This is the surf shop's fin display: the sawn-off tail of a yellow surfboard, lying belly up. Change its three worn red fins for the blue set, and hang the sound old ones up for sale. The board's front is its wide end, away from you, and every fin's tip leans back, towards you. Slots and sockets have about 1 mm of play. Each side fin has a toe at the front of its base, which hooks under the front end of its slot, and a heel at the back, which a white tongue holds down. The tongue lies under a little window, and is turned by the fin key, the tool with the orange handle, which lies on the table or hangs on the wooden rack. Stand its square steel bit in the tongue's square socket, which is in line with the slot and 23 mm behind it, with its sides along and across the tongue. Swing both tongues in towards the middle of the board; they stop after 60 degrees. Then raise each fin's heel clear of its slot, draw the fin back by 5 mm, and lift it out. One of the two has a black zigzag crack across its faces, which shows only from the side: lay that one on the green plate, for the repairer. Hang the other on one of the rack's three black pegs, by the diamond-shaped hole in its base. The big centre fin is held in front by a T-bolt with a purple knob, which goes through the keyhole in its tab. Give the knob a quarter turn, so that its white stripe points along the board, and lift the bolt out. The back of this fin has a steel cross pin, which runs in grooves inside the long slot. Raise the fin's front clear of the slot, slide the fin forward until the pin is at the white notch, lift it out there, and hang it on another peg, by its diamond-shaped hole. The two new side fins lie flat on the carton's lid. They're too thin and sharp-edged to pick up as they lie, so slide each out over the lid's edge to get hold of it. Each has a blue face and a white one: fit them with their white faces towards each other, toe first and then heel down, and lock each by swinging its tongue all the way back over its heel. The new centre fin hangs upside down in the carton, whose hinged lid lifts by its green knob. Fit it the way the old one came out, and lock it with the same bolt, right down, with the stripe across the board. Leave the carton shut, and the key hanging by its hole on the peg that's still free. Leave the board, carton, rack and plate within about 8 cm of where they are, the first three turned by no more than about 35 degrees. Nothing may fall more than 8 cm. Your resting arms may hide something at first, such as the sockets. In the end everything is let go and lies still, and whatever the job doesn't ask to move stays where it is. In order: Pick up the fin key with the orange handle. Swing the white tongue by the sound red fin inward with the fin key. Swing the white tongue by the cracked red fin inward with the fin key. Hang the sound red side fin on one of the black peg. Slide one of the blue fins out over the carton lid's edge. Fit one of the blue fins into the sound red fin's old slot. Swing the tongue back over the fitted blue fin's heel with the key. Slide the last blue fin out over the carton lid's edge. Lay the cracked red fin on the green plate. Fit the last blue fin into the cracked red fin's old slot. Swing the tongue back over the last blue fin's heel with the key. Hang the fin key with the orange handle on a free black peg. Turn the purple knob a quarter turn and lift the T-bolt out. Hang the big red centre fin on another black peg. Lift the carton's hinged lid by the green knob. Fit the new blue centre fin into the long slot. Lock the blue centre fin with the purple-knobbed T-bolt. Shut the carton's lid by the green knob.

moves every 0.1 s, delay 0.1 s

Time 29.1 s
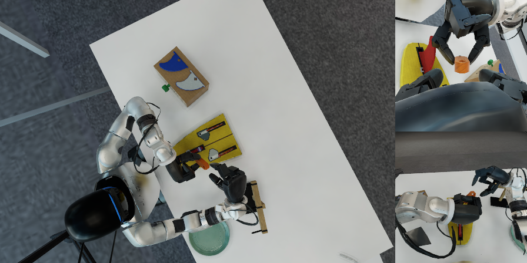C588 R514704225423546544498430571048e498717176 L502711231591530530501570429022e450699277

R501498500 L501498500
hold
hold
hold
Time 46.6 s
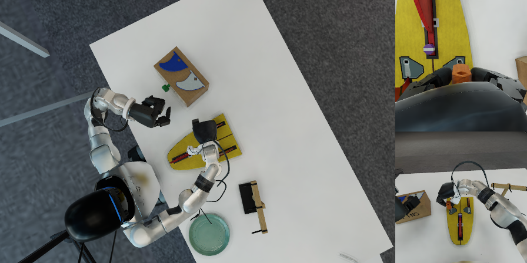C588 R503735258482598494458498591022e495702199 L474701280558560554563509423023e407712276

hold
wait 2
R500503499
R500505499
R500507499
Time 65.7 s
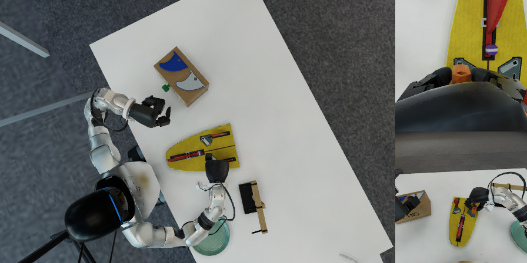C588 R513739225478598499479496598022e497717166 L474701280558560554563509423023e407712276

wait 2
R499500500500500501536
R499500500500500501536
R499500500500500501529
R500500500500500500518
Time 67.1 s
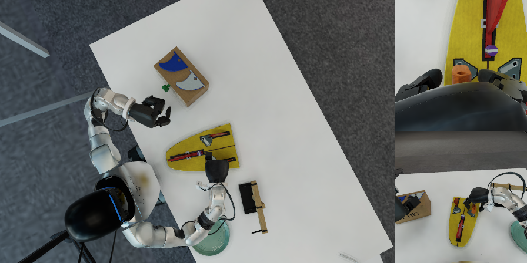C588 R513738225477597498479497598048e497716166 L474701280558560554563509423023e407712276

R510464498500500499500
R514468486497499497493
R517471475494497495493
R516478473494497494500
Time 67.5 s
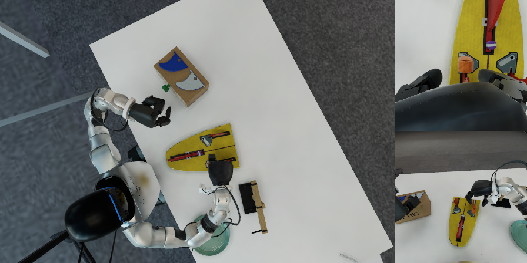C588 R517729222479598495478500597048e500710166 L474701280558560554563509423023e407712276

R515477473494496493488
R515478473493496493489
R515478474493496494491
R509486483496497496500
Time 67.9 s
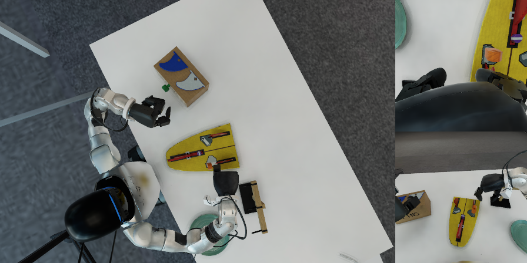C588 R522722212487598485474511596038e501704164 L474701280558560554563509423023e407712276

R507488486497498497500
R508488486497499497500
R508487486497499496500
R507489488497499497500
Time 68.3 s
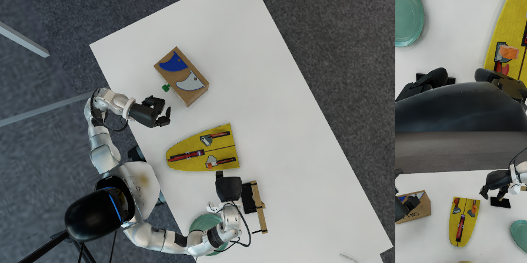C588 R525719207490597480471517594036e502700164 L474701280558560554563509423023e407712276

R506490491498499497500
R505490492499499498500
R505491492499499498500
R505490492499499497500
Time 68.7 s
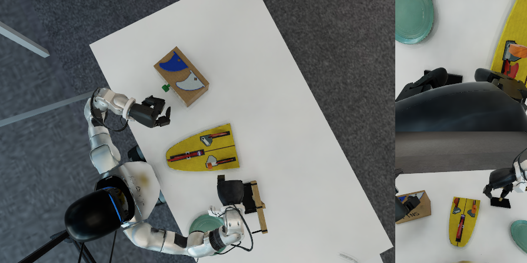C588 R526718204492597476470520593036e502698164 L474701280558560554563509423023e407712276

R505491493499499497500
R503492495
R502493497
R502494499
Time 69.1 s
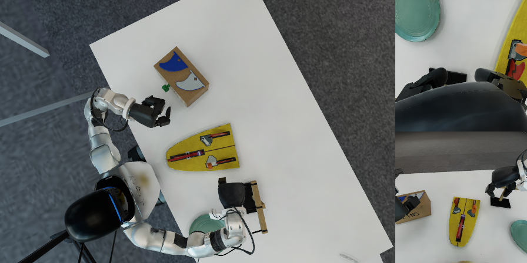C588 R527716202494597475469522593036e502696164 L474701280558560554563509423023e407712276

R502494499
R502494499
R501494500
R501494500
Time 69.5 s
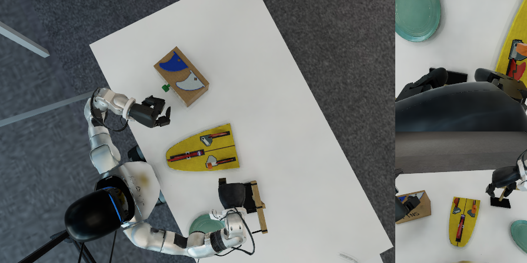C588 R528716202494597475469522593036e502696164 L474701280558560554563509423023e407712276

R501494500
R501494500
R501494500
R501496500
R501496500
R501497500
R501497500
R501497500
R501497500
R501497500
R501497500
R500498500
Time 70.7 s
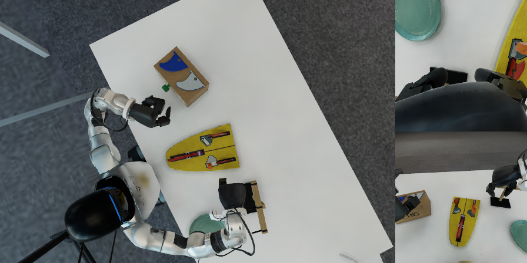C588 R528715202495597475470522593036e502696164 L474701280558560554563509423023e407712276

hold
hold
L508501488497502505504
L517503475493504511500
L518503474492505511500
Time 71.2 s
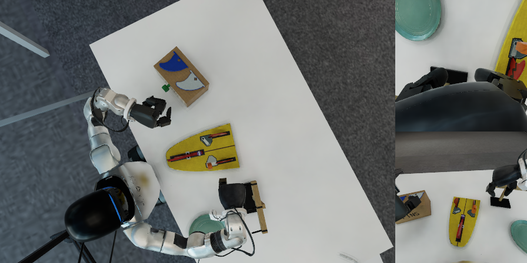C588 R528715202495597475470522593036e502696164 L475701279556563554562511422022e408710277

L519507472490505512506
L520510471490505513506
L517509474491504511505
L517514474490504513509
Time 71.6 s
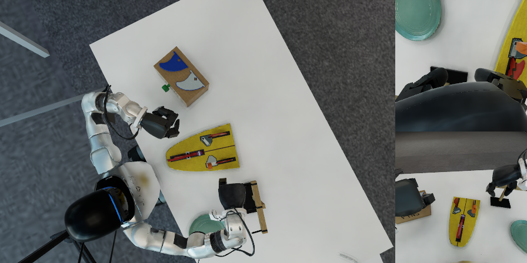C588 R528715202495597475470522593036e502696164 L482702269551574545555512417024e412699281

L519515472489504514509
L517515476491503514507
L516522476489503516511
L518522474490503517510
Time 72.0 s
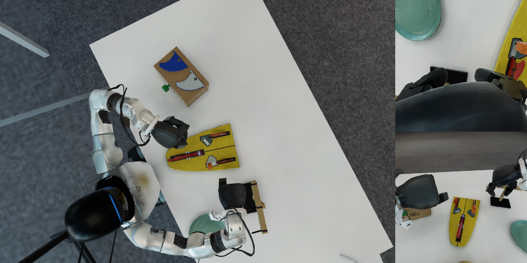C588 R528715202495597475470522593036e502696164 L489705259543584534548510413027e422695283

L517516476492504514509
L517518477493503514512
L518518476493503514511
L518515475493504511509
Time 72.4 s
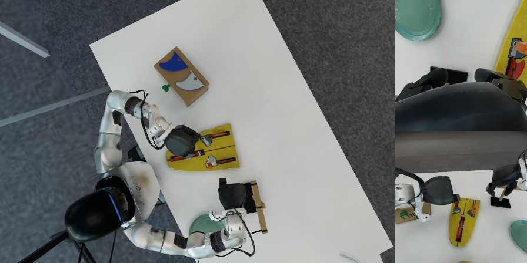C588 R528715202495597475470522593036e502696164 L495711250530593523542509410033e435699282

L518516476493504512510
L519517475493504512509
L519515475493504511508
L518516476494504511506
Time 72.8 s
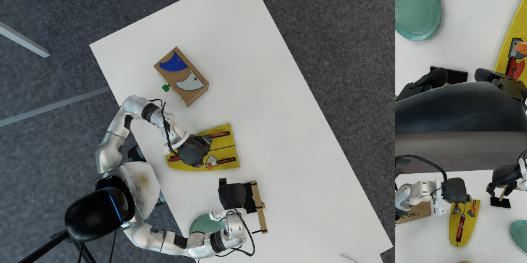C588 R528715202495597475470522593036e502696164 L502718241516598512536506407038e447702278

L519516475494505510506
L519515475494505510505
L513509484496503506505
L510507488497503504505
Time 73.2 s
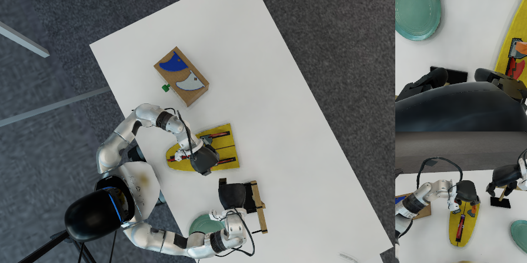C588 R528715202495597475470522593036e502696164 L508725233502600504532503405039e457704272

L509505488496503503505
L510504486496504503505
L509503488497503502505
L508501490498503501505
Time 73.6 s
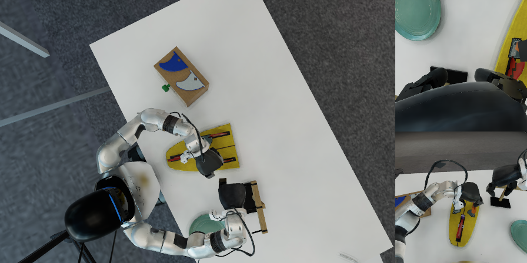C588 R528715202495597475470522593036e502696164 L510729229495600499530501404039e460705268

L507500491499502500505
L507499492499502500505
L506498491499503500505
L505499492499503500505
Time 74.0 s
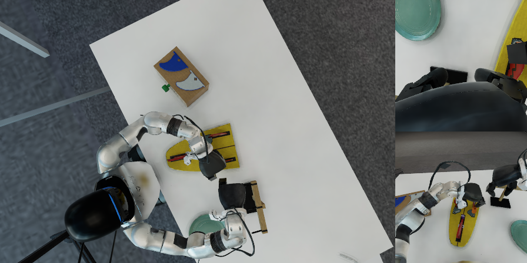C588 R528715202495597475470522593036e502696164 L512731227492600496529499404039e463705265

L504500493500503501505
L503499496501502500505
L502499498502501500505
L500498499502501499505
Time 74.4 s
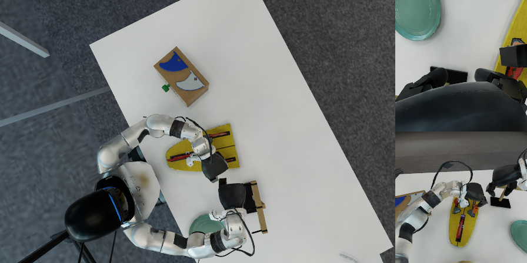C588 R528715202495597475470522593036e502696164 L514731225491599494528497404040e465705263

L500498499
L500498499
L500498499
L500498499
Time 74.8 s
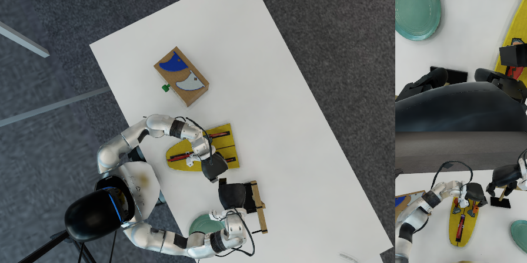C588 R528715202495597475470522593036e502696164 L514731225491599494527497404040e465705263

L500498499
L500498499
L500498499
hold
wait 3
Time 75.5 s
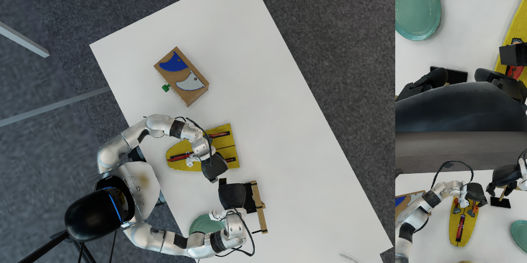C588 R528715202495597475470522593036e502696164 L514731225491600496527498404040e465705263

hold
L500505499
L499510499
L499510499
L499509499
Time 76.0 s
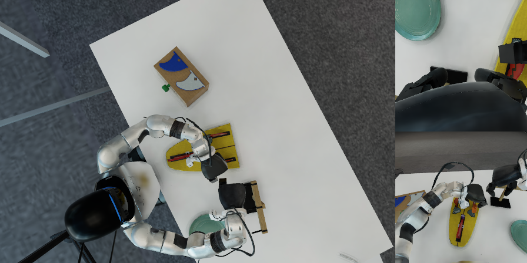C588 R528715202495597475470522593036e502696164 L514733225491600498526500404040e465705262

L500507498
L500509498
L500506498
L500505498
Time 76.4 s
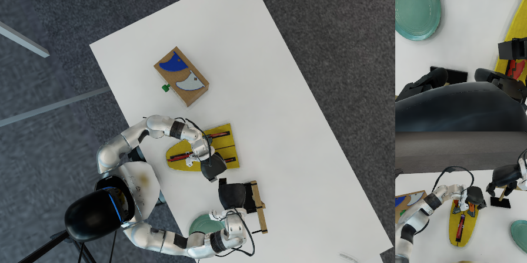C588 R528715202495597475470522593036e502696164 L513736225491600498526500403040e464707262

L500506498
L500507498
L500507498
L500504499
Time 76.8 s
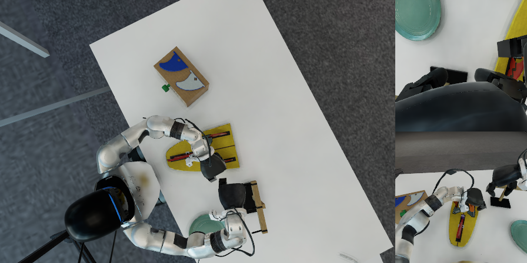C588 R528715202495597475470522593036e502696164 L513739225491600498526500403040e464708262

hold
L500500499498500500460
L500500499498500500460
L500500499498500500470
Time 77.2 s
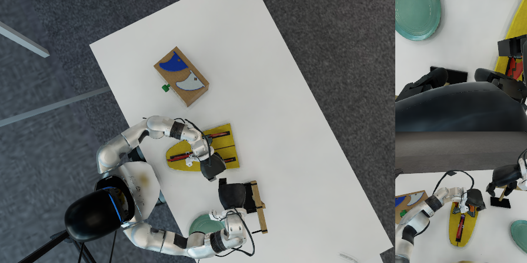C588 R528715202495597475470522593036e502696164 L513740225491600498526500403022e464708262

L501499499498500500489
hold
L501499498
L501498498
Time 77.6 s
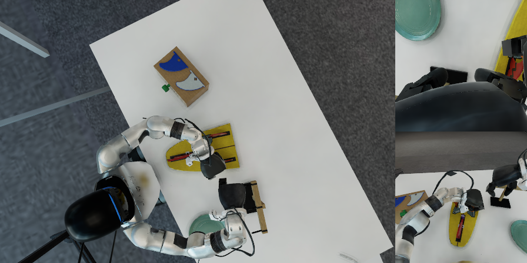C588 R528715202495597475470522593036e502696164 L513740225490600498526500403000e464708262

L501498498
L501498498
L501498498
L501498498
L501498498
L501498498
L500498499
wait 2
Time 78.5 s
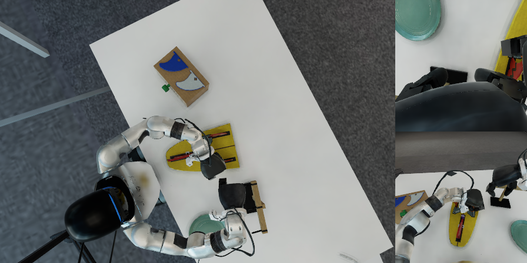C588 R528715202495597475470522593036e502696164 L513740225491600497526499403000e464709262

hold
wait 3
L500498500499499500540
L501497500499499500540
L501497500500500500540
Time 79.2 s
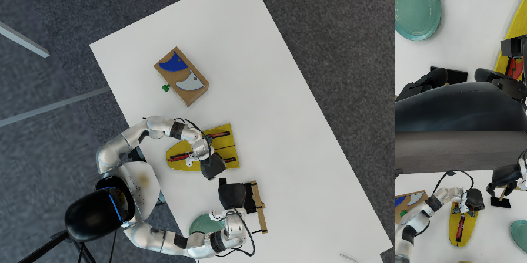C588 R528715202495597475470522593036e502696164 L513739225491600496526498403010e464709262

L500499500500500500528
L500499500500500500519
L500498499500501500513
L500499500500500500510
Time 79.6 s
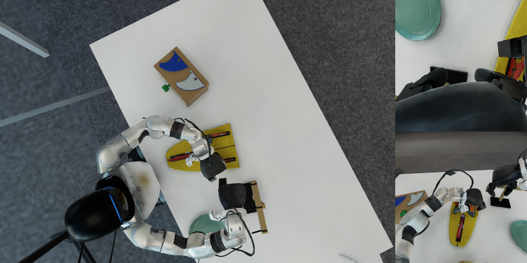C588 R528715202495597475470522593036e502696164 L513739225491600496526498404036e464708262

L500500500501500500508
L501499499500500499506
L501500500500500500506
L500500500500500500505
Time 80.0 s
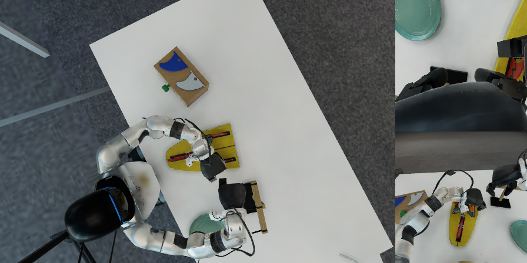C588 R528715202495597475470522593036e502696164 L513739225491600496526498404039e464708262

L500500500501500500505
L500499499501501500505
L500500500500500500505
L500500500500500500505
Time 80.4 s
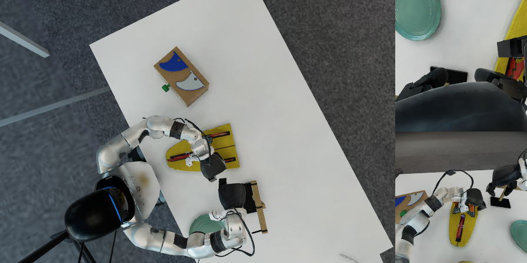C588 R528715202495597475470522593036e502696164 L513739225491600496527498404039e464708262

L500499499500501500505
L500499499500501500505
L500500500500500500505
L501499499500500499505
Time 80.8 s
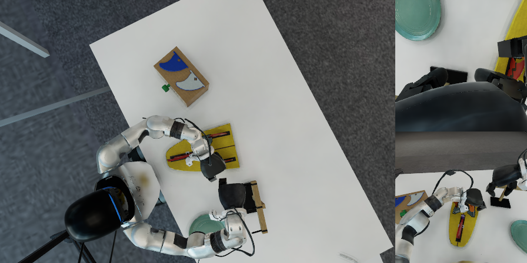C588 R528715202495597475470522593036e502696164 L513739225491599496526499404039e464708262

L501499499500500499505
L501500499500500500505
L500500500
hold
